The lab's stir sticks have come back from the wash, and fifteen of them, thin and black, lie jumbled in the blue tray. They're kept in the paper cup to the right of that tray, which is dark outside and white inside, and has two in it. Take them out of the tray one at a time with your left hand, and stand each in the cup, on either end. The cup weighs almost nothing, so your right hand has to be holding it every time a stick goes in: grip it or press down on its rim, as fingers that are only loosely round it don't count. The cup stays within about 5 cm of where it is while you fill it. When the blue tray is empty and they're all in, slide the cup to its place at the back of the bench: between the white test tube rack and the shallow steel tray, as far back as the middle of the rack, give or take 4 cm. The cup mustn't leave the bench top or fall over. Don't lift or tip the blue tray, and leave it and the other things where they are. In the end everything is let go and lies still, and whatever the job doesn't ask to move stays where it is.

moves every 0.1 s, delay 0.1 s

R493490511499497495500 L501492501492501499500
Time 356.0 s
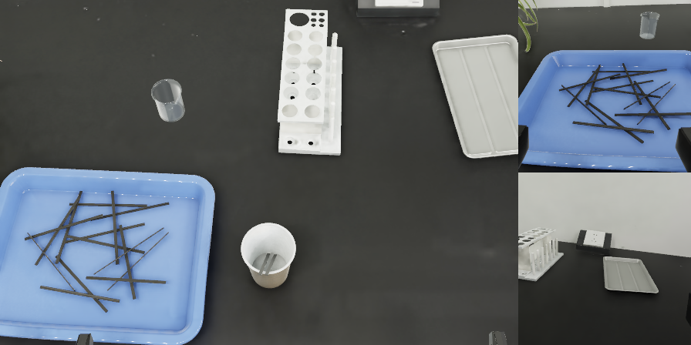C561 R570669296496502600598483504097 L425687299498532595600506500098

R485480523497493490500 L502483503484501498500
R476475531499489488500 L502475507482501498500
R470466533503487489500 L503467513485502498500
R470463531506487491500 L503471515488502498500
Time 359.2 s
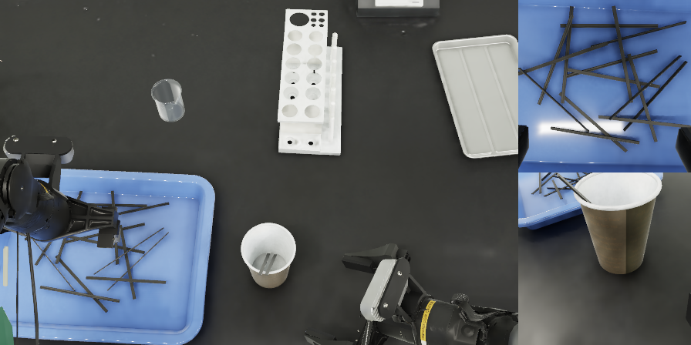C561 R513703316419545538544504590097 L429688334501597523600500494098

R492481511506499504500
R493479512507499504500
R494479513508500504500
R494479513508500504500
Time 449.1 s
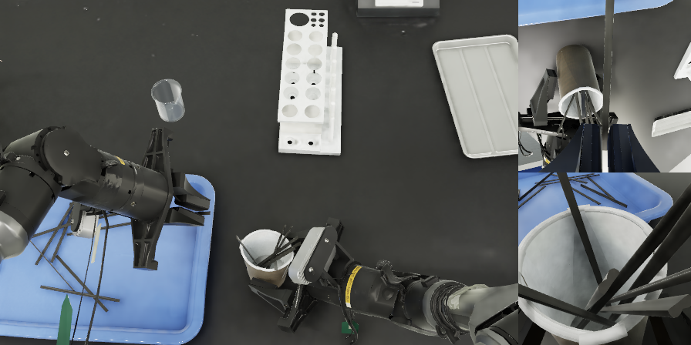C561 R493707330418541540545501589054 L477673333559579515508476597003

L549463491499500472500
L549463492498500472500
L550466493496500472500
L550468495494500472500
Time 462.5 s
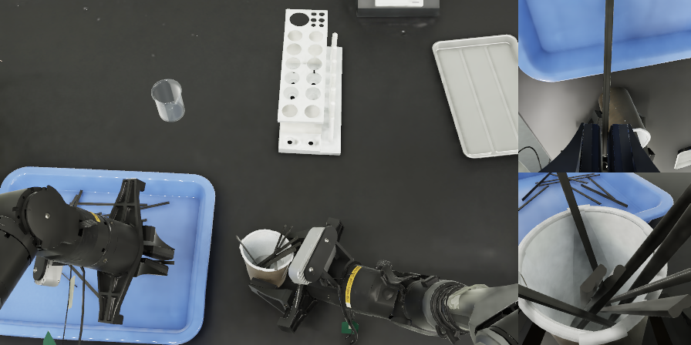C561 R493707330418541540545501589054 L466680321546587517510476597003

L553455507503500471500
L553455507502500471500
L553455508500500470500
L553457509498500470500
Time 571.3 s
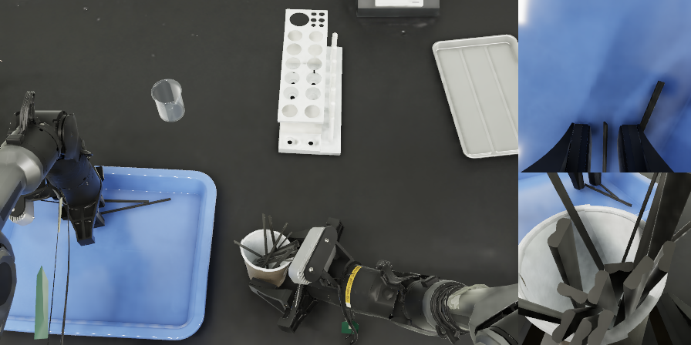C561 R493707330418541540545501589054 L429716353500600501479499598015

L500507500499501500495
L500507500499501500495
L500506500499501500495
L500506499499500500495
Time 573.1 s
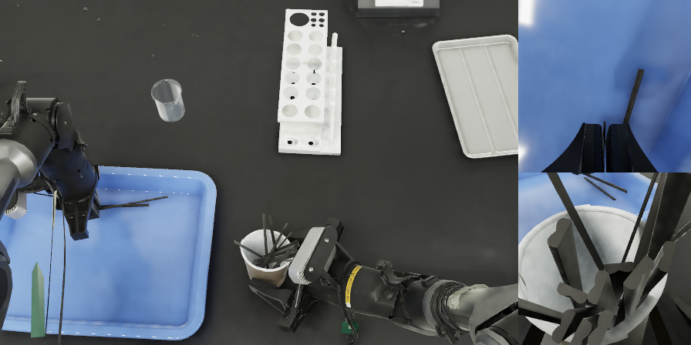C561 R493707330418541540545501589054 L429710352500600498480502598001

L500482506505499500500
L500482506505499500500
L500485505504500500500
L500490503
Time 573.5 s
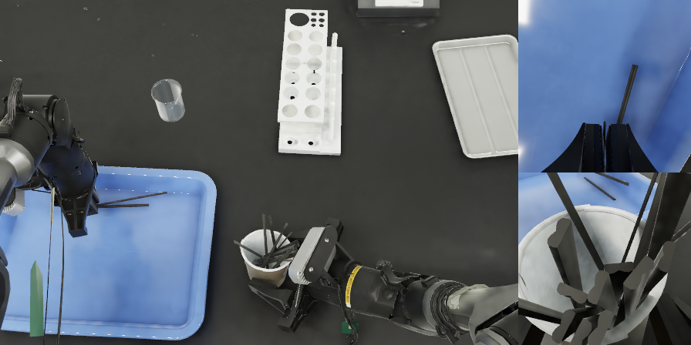C561 R493707330418541540545501589054 L429706353501600501480499598001

L500496501
hold
hold
hold
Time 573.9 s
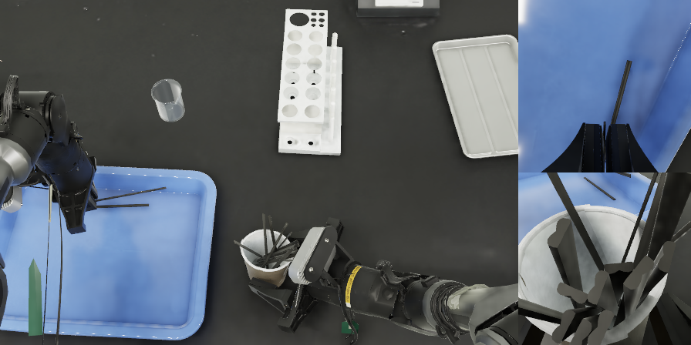C561 R493707330418541540545501589054 L429705353501600502480498598001

L504496504505506502500
L508491507509512503500
L510487509513518505500
L513487510514521506500
L514487511514522507500
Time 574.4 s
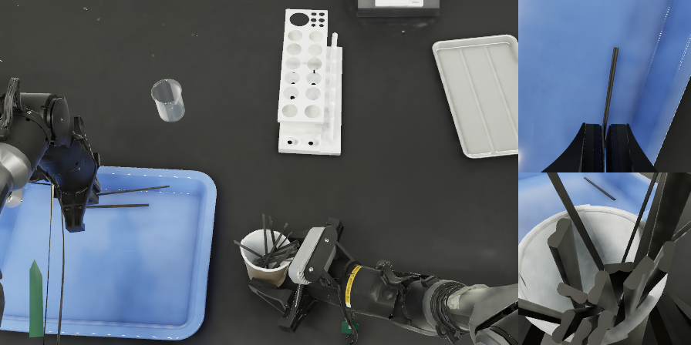C561 R493707330418541540545501589054 L432701355499599512494488599001

L515487512514522507500
L516486513515522507500
L517485513516522507500
L518483513516522507500
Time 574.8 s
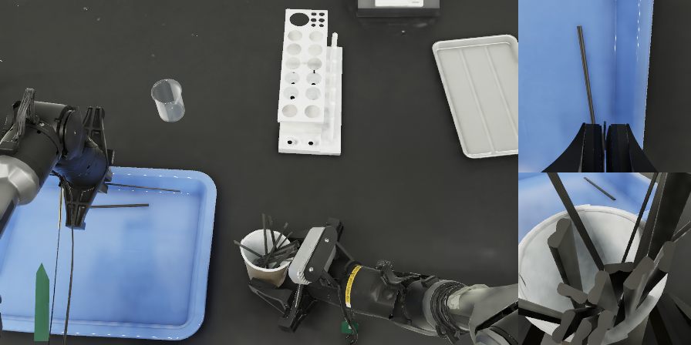C561 R493707330418541540545501589054 L436696357498597525514476596001

L519482514516522508500
L521481514517522508500
L522480514518522508500
L523479514518522508500
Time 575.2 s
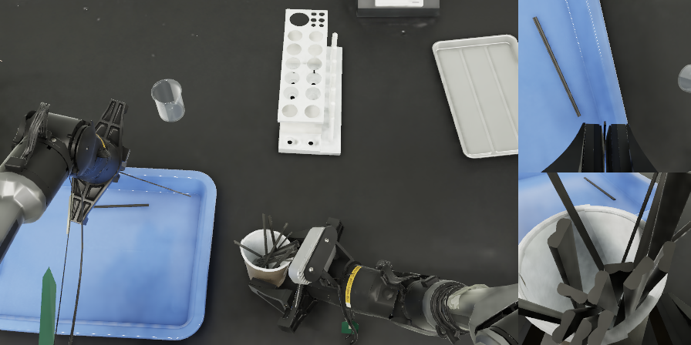C561 R493707330418541540545501589054 L442691359500592539535464586001

L524477514518522508500
L525476513519522508500
L526475513519523508500
L528474512520523508500
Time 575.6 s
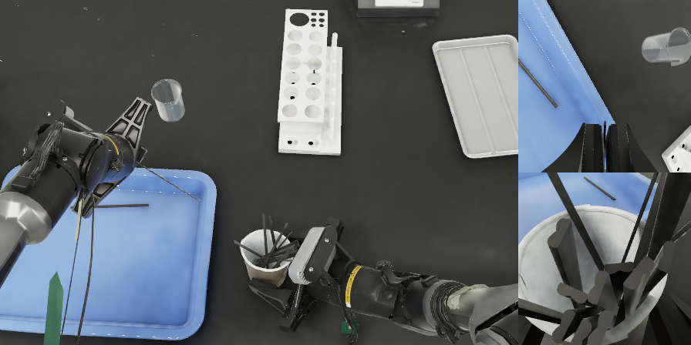C561 R493707330418541540545501589054 L449684360504585553557454568001

L530473511520522508500
L531472510521522508500
L532471509521522508500
L532470508522522508500
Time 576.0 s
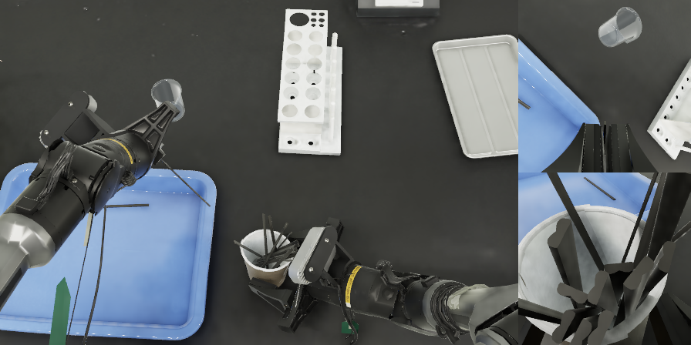C561 R493707330418541540545501589054 L457677360511576564573450547001

L534469506522522508500
L535468505522522507500
L536467503523523507500
L537467501523523507500
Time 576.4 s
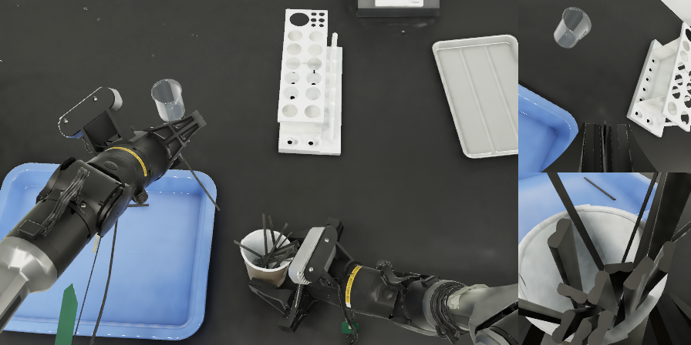C561 R493707330418541540545501589054 L464671358518568571583451525001

L538467500524522507500
L539468498524522507500
L540468496524522506500
L542470492523523506500
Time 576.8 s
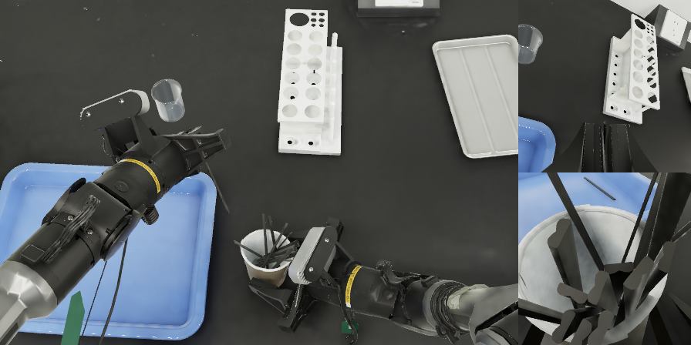C561 R493707330418541540545501589054 L473664356529557577590455499001

L543471490523523506500
L544474488523524506500
L545477486523524506500
L546480484523524506500
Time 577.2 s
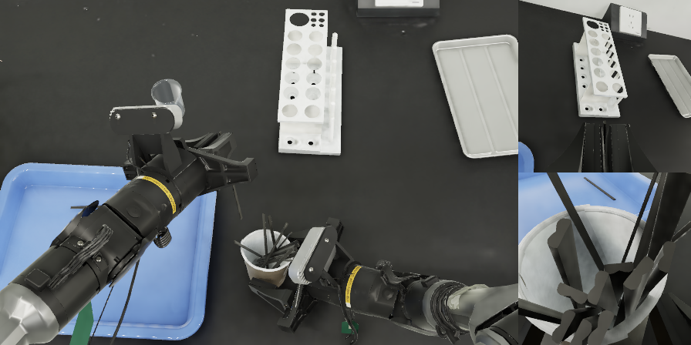C561 R493707330418541540545501589054 L482659351541547578590465474001

L546482482523524505500
L545487480522524505500
L543492479521524505500
L538500480521523506500
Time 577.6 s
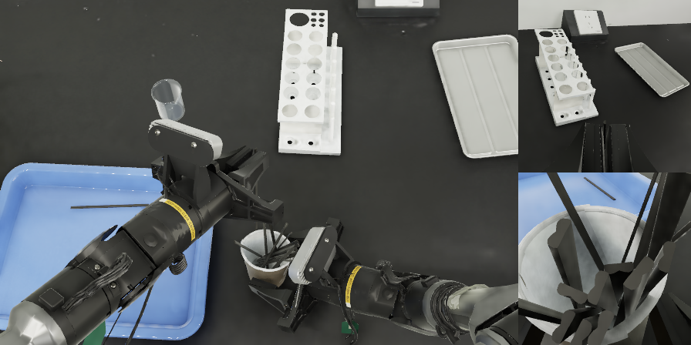C561 R493707330418541540545501589054 L493659343556539574583482447001

L535506480521523507500
L526517484517518504500
L518526488512513501500
L512526492508508498500
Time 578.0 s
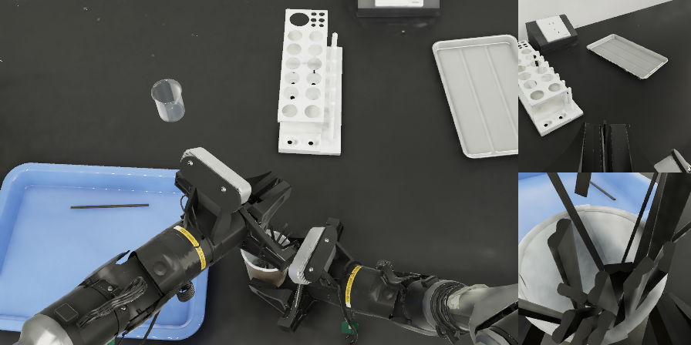C561 R493707330418541540545501589054 L498667337565536568572499431001

L509521495506505495500
L508515497506504493500
L508510498506503493500
L508506500506503493500
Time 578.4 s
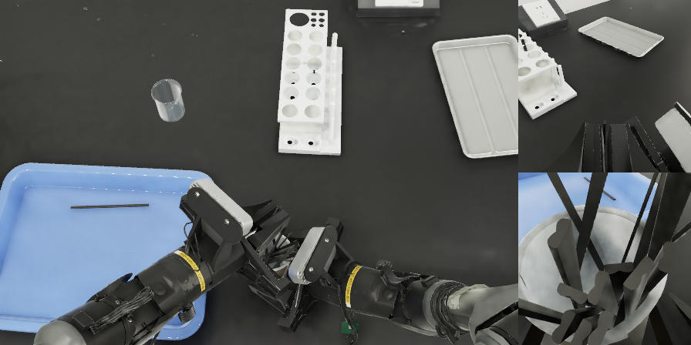C561 R493707330418541540545501589054 L498677335566537566570500429001

L508500501506502493500
L508498502506502493500
L507497502506502493500
L507497502506502493500
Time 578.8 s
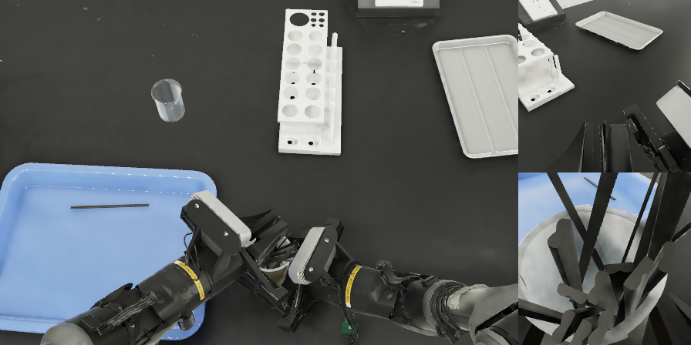C561 R493707330418541540545501589054 L497681334567537565570500428001

L507497502506501493500
L507497502506501493500
L506496503506501494500
L507493502506502494500
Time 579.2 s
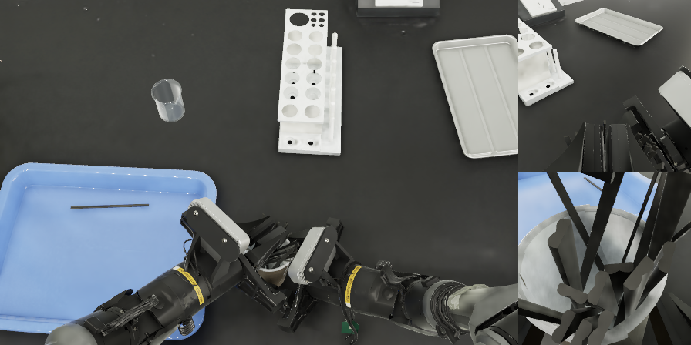C561 R493707330418541540545501589054 L497684333567536565570500429001

L508491503506502494500
L508489503506501493500
L508489503506501493500
L508489503506501494500
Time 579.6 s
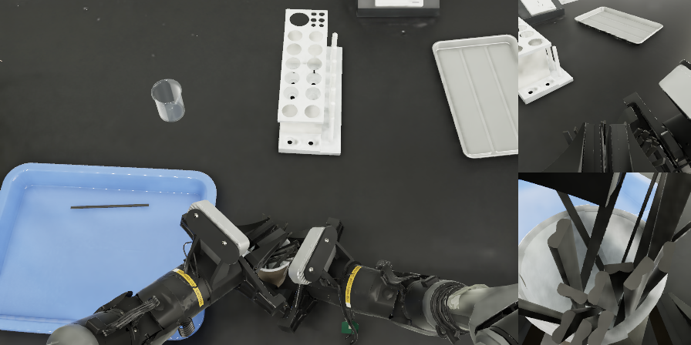C561 R493707330418541540545501589054 L497685333566536565570500429001

L508489503506502494500
L507489503505502494500
L506488502505501495500
L505490502504501496500
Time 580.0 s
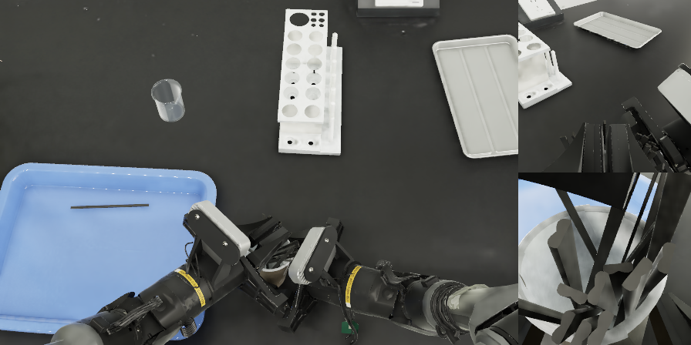C561 R493707330418541540545501589054 L498684333568533566569500428001

L503492501503501497500
L502495501
L501497501
hold
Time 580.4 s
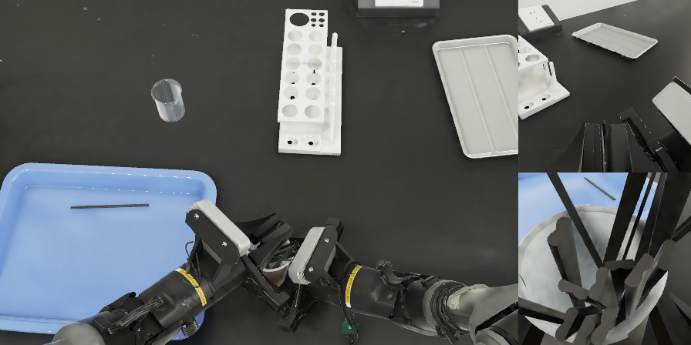C561 R493707330418541540545501589054 L499682334569529566569500428001

hold
hold
L500499500500500500516
L500499500500500500516
